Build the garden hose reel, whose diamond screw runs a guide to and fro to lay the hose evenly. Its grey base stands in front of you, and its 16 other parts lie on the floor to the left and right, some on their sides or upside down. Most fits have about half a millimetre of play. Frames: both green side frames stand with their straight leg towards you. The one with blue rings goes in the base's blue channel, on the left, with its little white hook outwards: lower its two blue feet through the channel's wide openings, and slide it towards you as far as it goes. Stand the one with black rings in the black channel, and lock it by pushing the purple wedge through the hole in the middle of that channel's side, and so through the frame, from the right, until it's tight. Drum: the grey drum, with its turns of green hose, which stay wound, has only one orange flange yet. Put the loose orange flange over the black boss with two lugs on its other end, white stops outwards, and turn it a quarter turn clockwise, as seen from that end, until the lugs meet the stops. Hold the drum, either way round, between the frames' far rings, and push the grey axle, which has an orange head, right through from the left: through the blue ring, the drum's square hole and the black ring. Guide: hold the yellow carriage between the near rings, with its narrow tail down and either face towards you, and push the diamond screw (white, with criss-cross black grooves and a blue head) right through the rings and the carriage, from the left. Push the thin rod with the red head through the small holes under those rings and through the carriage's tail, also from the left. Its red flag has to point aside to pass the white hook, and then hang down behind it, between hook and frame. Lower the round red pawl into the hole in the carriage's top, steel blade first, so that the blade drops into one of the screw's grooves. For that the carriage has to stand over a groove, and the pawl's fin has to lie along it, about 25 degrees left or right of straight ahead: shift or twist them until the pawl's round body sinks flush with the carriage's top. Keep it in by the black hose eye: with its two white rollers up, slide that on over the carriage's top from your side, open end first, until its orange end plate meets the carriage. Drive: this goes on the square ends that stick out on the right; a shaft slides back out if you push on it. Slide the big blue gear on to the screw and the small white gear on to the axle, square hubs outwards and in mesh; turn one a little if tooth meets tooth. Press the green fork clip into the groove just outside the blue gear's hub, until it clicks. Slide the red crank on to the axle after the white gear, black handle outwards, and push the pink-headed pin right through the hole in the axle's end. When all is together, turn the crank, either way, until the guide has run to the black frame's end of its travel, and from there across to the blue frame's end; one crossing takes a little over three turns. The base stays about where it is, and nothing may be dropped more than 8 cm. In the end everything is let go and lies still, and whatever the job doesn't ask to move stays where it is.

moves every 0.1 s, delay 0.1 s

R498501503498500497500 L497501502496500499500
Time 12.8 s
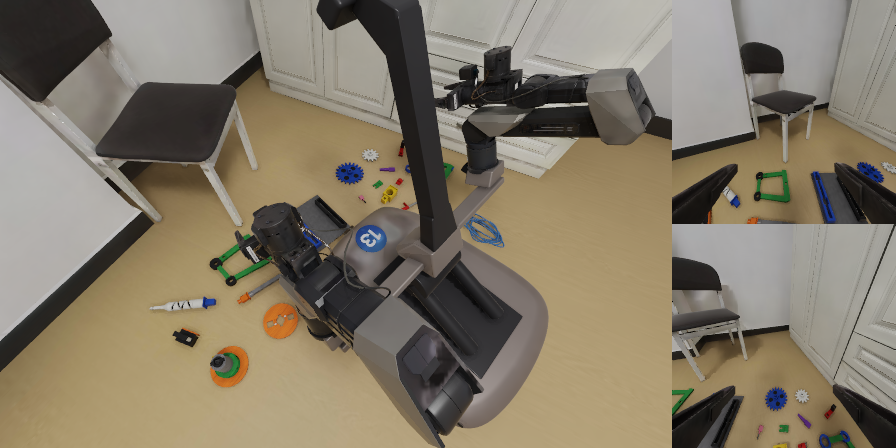C557 R576626451439546565573499569095 L461624335445543572578497562096

R496502505497500493500 L494503504493500497500
R492505511494500488500 L487506507488498494500
R490507516493501486500 L482508509485497493500
R488511521491501484500 L475511511483497493500
R488514525490502483500 L472515512483497492500
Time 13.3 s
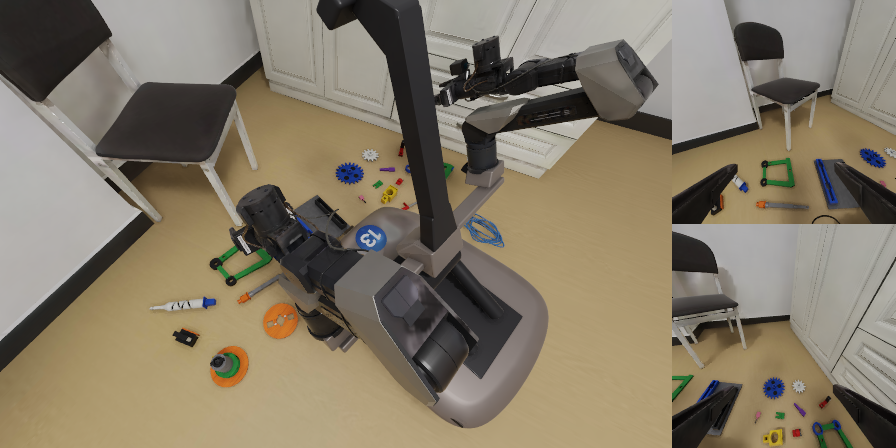C557 R572628455447560560571493570095 L454626338446559561577504564096

R488521526488502483500 L473522513483499489500
R489527526487501483500 L471528510482498488500
R495523519490502487500 L476523502486495492500
R498525519491503489500 L481525503488497491500
R498527521491502489500 L479528503488498491500
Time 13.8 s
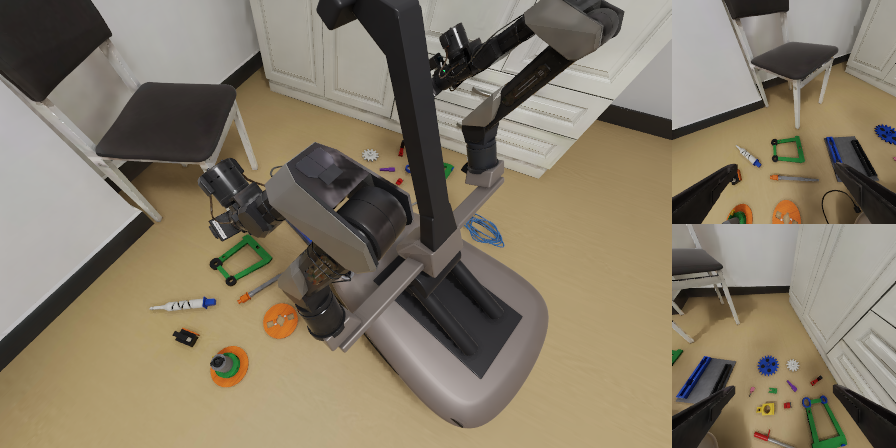C557 R567636465462578550569488571095 L444635343456578545577507564096

R499527520491502490500 L479527502489498491500
R501530519490503490500 L480531498490497491500
R503533519489502490500 L480533497490497491500
R503534520489502490500 L479535496489497490500
R507536518490503490500 L481536493489497490500
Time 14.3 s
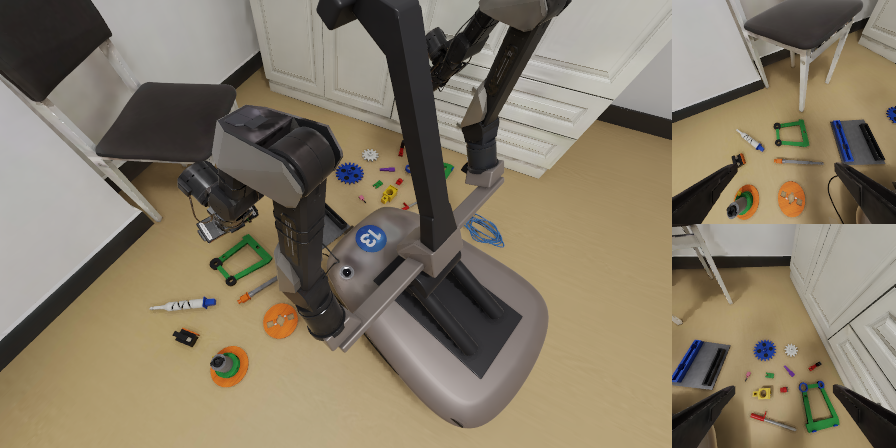C557 R567648474476589539568488572095 L433648344465589530576508564096

R508538516490503491500 L483538491490497490500
R509539515489503492500 L485538490491497490500
R511539513489503493500 L486538488492497490500
R513539511490503493500 L488538486492497491500
R515539509490503493500 L489538485492497491500
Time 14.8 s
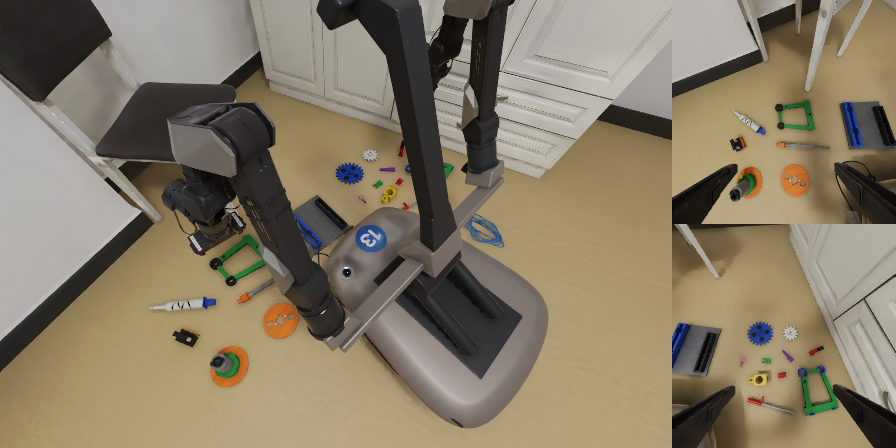C557 R570666481488596524569490572095 L426666339480597516575505566096

R516539508490502494500 L491538484493497491500
R517539506490503494500 L493539482493497491500
R518538505490504494500 L495538481493497491500
R517535502491503495500 L497534483495497492500
R516530501493502496500 L498529484496497493500
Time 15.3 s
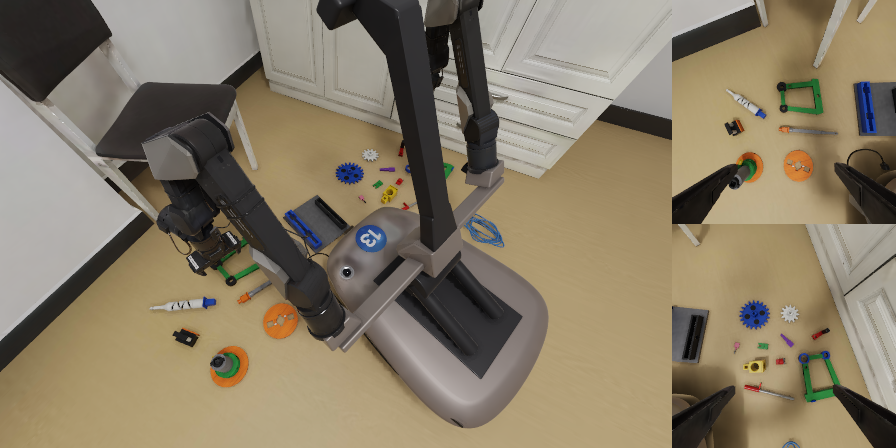C557 R576682483497599511570495572095 L423682332492599507574501568096

R515524499494502497500 L499524486496498494500
R512519500495502498500 L499519489497498496500
R510515501496502498500 L500515491498498497500
R508512501497502499500 L500511493498499497500
R506510501 L499509494
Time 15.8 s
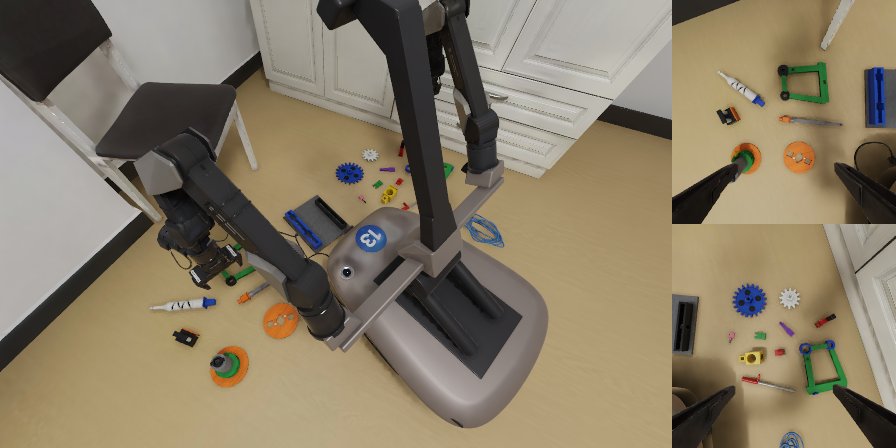C557 R579689483499600504571497571095 L423689328498600503573499569096

R506509500499501499500 L499507495499499499500
R506508500498501499500 L500507494499498498500
R506508500 L500506495
R506507501499502499500 L499507495498499499500
R505505501 L500504496
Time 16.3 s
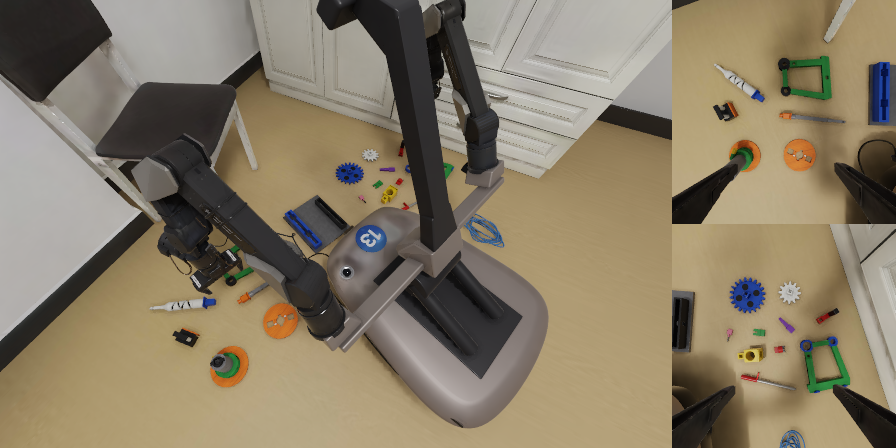C557 R581692482501600502571498570095 L423693326501600502572498570096

R503503501 L499502498
R502501502
R502500502
R502500502 L498499499
R502500502 L498499499
R502500501
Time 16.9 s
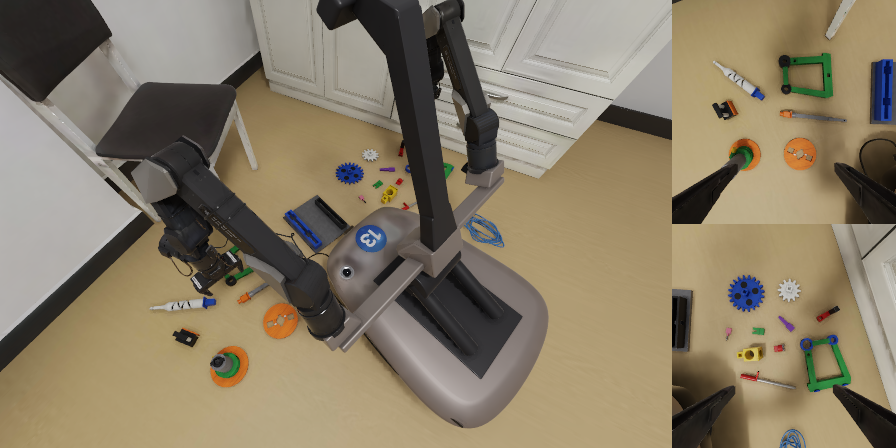C557 R582693482501600502571498570095 L423693326501600501572499570096

hold
hold
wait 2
R500503503500502500500
R501506506500505500500
R502513512500511499500
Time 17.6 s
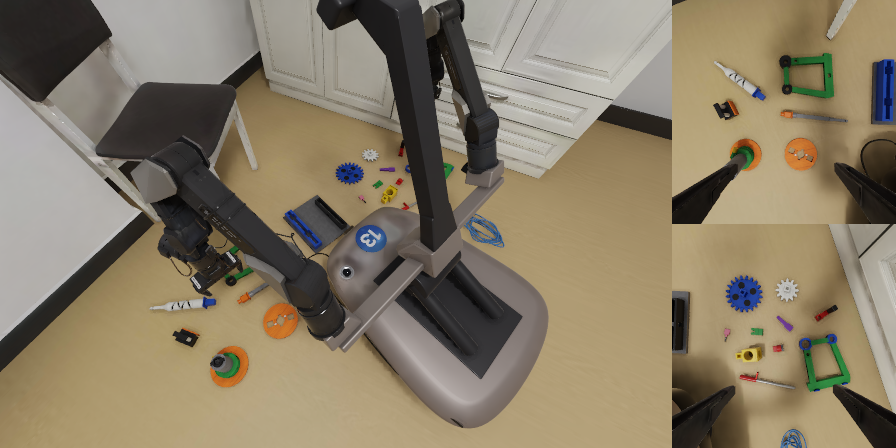C557 R582693484501600502574498567095 L423693326501600501572499570096

R502519516500515499500
R503524518501517499500
R505527518500518499500
R506528517500518499460
R507529517500518499460
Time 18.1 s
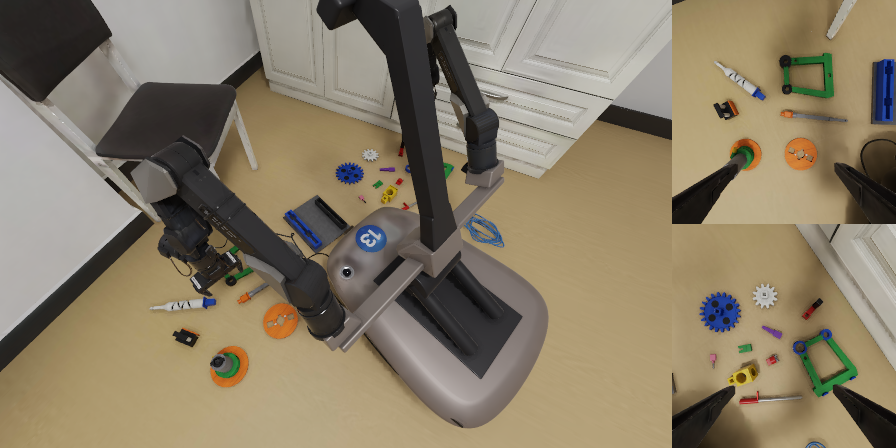C557 R583703493502600504591497541083 L423693326501600501572499570096

R508530514500518499460
R509530514501518499477
R510531513501518499489
R510531512501518499500
R511532511500518499500
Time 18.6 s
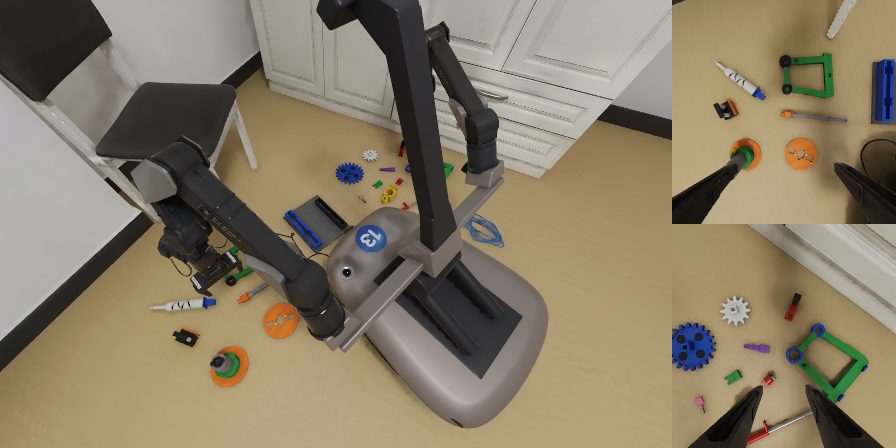C557 R586716500504600505600495509041 L423693326501600501572499570096

R511532509500518499500
R512532508501519499500
R513532506501518499500
R514532506501518499500
R515532506501518499500
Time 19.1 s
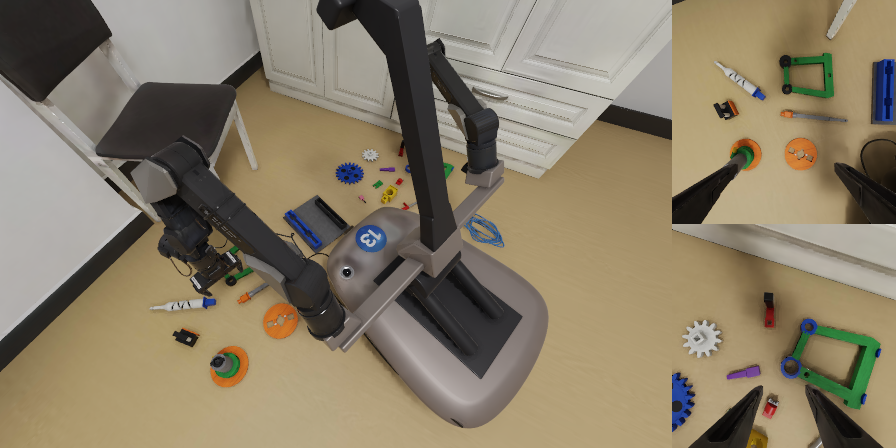C557 R591731506507600506596495472041 L423693326501600501572499570096

R515533504501518499500
R515531502501517499500
R511522499500511500500
R509518498500508500500
R508515500501509500500
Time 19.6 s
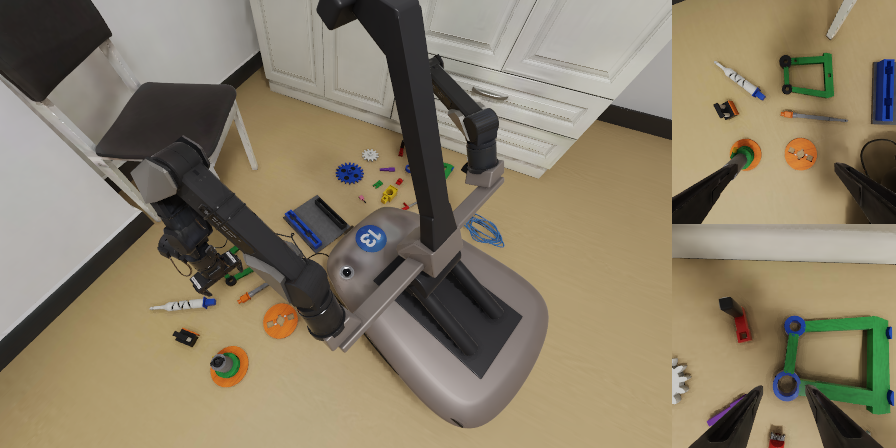C557 R595742507509599506587495451041 L423693326501600501572499570096

R507515501501508500500
R507513500500506500500
R504511499500504499500
R502509498
R500509498499501500500
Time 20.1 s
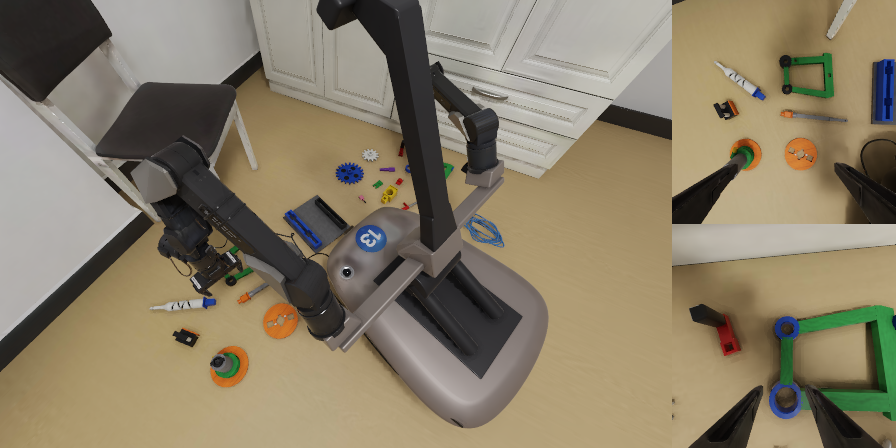C557 R598747508509599506582496443041 L423693326501600501572499570096

R499509498499502500500
R499509498
R499506497
R500503498
hold
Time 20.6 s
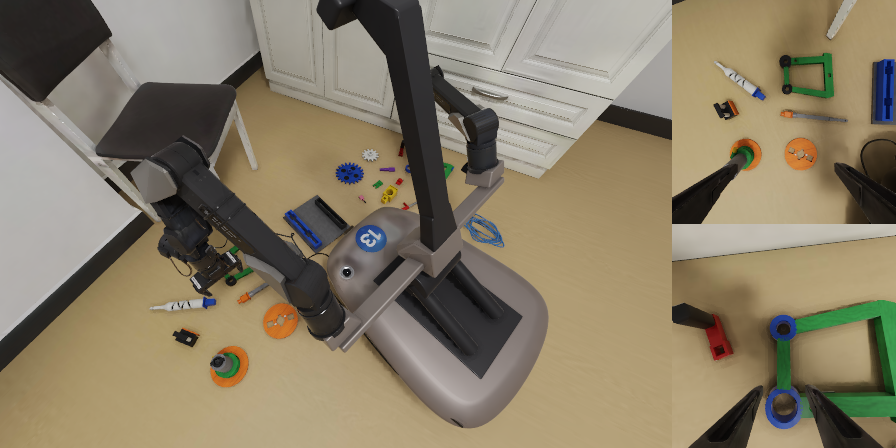C557 R599750508510599506580495441041 L423693326501600501572499570096

hold
R498501499
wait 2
R499509500
R499518500
R500525499
R500527496
R501523495
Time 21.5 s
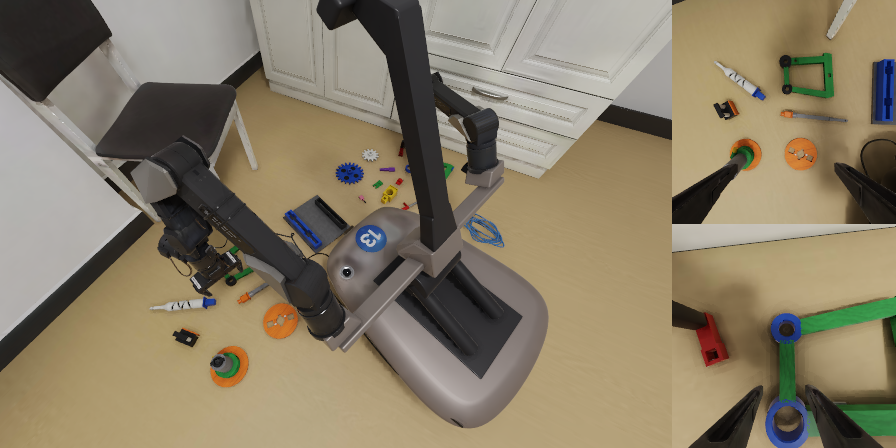C557 R599757509510599506580496441041 L423693326501600501572499570096

R501518495
R501512497
R500508498
R499505499
R499503499
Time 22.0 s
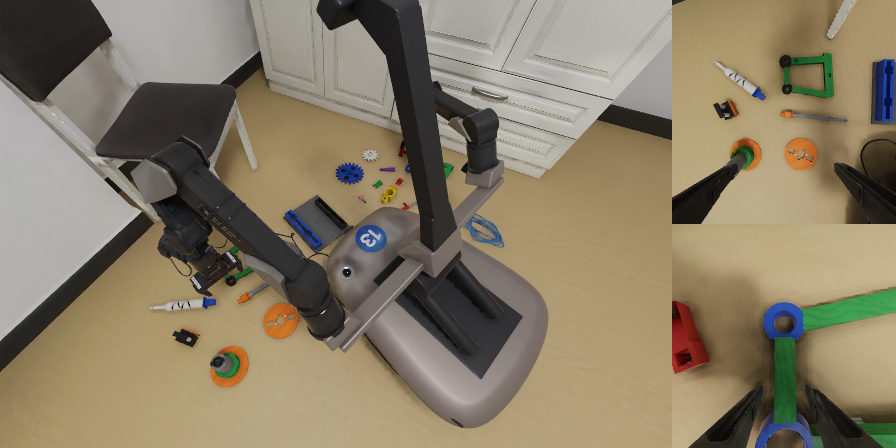C557 R599762508510599506580495441041 L423693326501600501572499570096

R499502499500499500460
R499501499500499500460
R499501499500500500473
R498500499500500500484
R499500499500499500483
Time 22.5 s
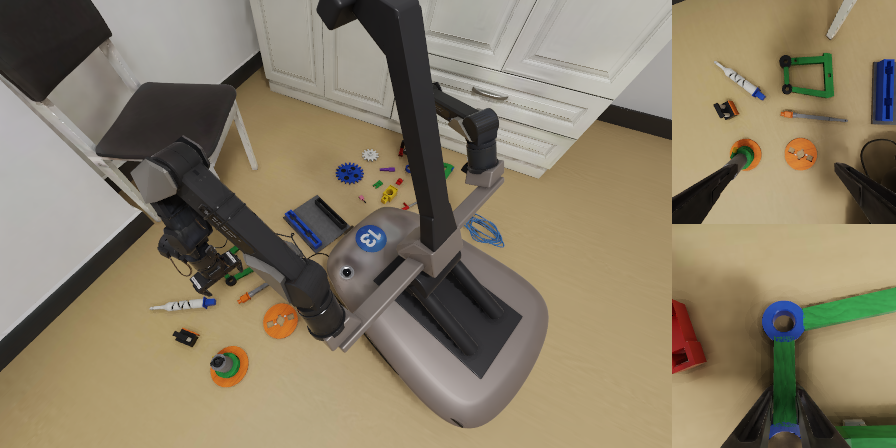C557 R599762508510599506580495441018 L423693326501600501572499570096

R498500500500500501483
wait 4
R500496502
R501492504
R502481503
R503470505
R501475507
R501485510503500500490
R503493507
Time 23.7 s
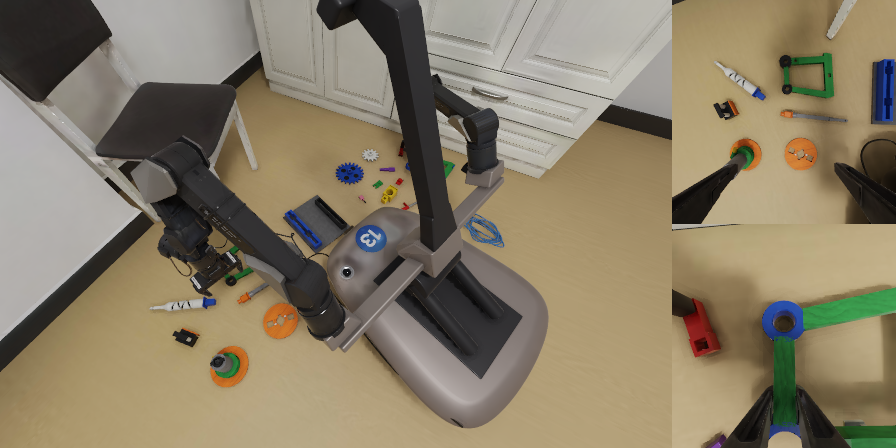C557 R597756508508600506581497442018 L423693326501600501572499570096

R504496503
R505497502
R504497504
R503497503
R502498502
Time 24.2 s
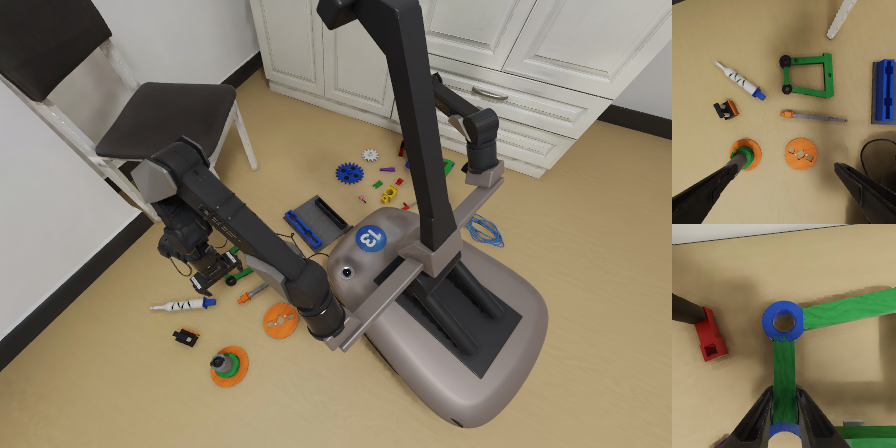C557 R598755508508599506581497441018 L423693326501600501572499570096

hold
hold
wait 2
R500492498 L501503508502497499500
R500483497 L501506515504494498500
R484483498500498502490 L501509521506493497500
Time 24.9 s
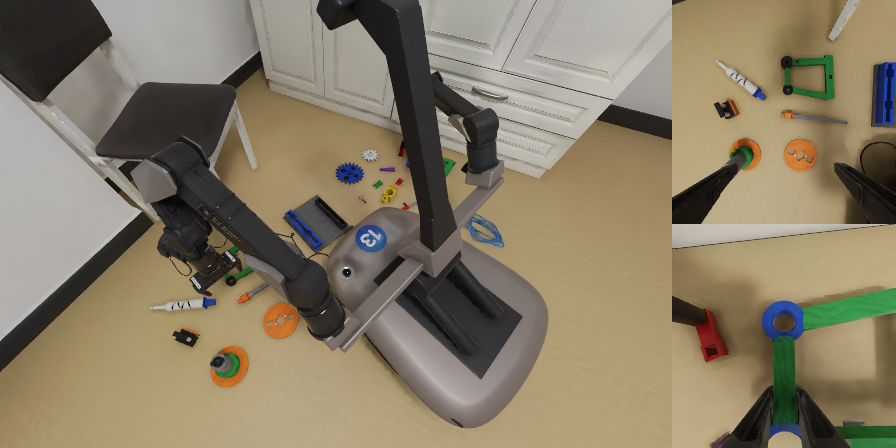C557 R599751506509599505581495441018 L422694329501600504567496574096

R468486501501495505490 L503511524507492496500
R462491501501494507490 L503511522506493496500
R458491498501493508490 L504511524506493495460
R458491495501494508490 L504512526507491495460
R460491495501494508490 L504512526506492495464
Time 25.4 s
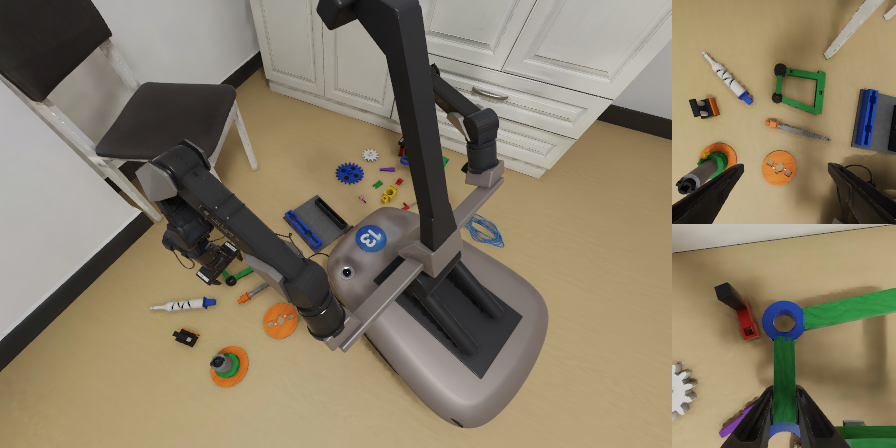C557 R586747507500600507585503447018 L423698338506599514554485582064

R459490495501493508490 L506512525506492494483
R459488493501493508490 L507511527506491493493
R460488493500494508490 L508511525505492493500
R459487491500493508490 L508511525505492493500
R459487491501493509490 L510511525505491493500
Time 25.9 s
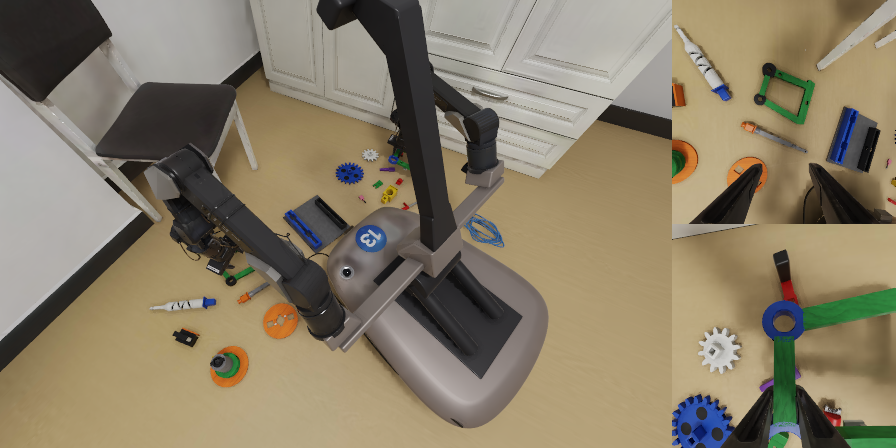C557 R568742503486599507589516457018 L425703351514596526535471589046

R461487490500494509490 L510510524505492493500
R462486488500494508490 L511509525505493492500
R461485487500493508490 L511509526505492491500
R462485487500493508490 L512509525504493492500
R462484486500493509490 L513510523503493492500
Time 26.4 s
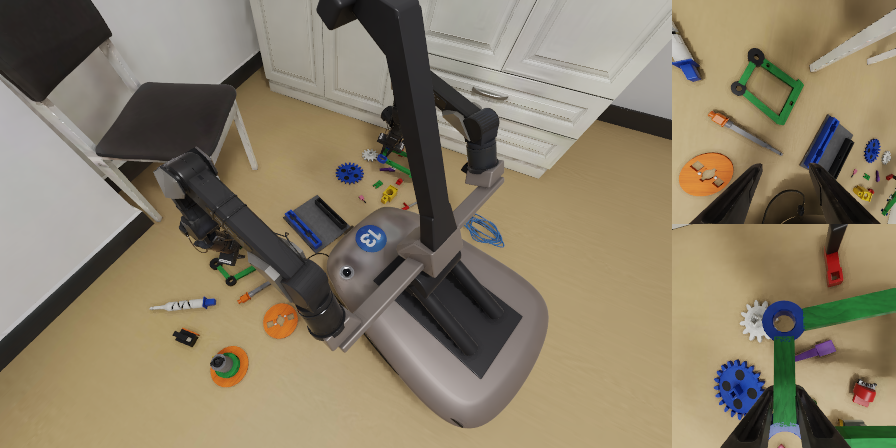C557 R553736499475597505590526465018 L429706361520592535518462591046

R463483485500493509490 L514509524504493491500
R464483485500494509490 L513508523504493491500
R464482483499494509490 L515508523503494490500
R464481482499493509490 L516508524502493490500
R466482482499493508490 L516507523502494490500
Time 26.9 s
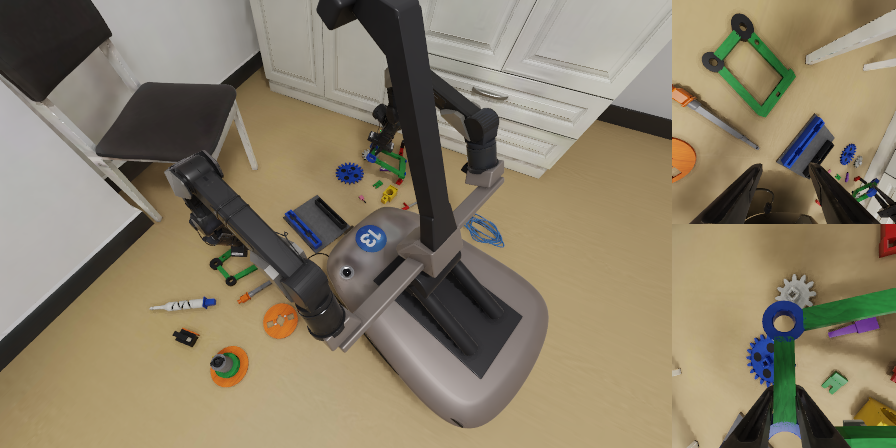C557 R539729492462592502589537473018 L434710372529586543498456590046

R465482481500493509490 L517507521502494490500
R465482479499493510490 L517507521502494489500
R467483478499493509490 L518506520502495489500
R467485477499493509490 L519506520501495489500
R465486475498492510490 L520506521500494489500
